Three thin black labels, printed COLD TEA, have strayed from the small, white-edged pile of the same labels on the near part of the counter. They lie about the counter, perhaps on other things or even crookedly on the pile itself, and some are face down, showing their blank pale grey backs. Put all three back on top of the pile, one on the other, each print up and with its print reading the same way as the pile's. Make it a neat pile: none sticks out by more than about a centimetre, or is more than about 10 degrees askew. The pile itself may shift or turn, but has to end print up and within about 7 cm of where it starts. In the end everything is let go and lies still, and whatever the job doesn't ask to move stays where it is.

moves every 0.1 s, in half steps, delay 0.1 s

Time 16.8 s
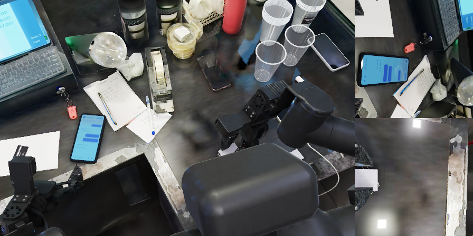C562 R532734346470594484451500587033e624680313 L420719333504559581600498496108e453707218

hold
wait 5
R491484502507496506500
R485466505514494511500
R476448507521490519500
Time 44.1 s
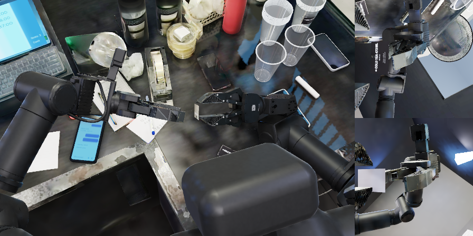C562 R510689353411463473499560420033e603701305 L504692351595527484513421441074e414666291

L514498501495534523494
L508500500497534524500
L510500502499518516500
L512502502501504506500
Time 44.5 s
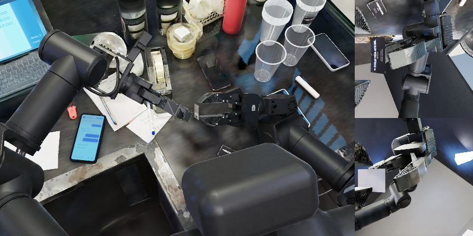C562 R510689353411463473499560420033e603701305 L506691351585539465512421440069e421657303

L510504502
L512502501
L514500501
L512500501e505488507
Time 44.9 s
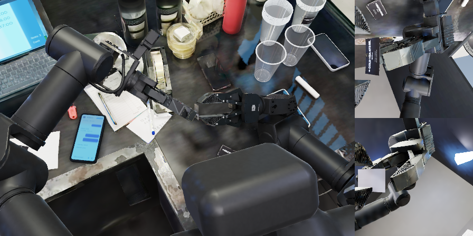C562 R510689353411463473499560420033e603701305 L508692351585540465512421440069e423656305

L510500500e501486504
L502502502500500502494
L498500502500500500494
L500500500500500500488
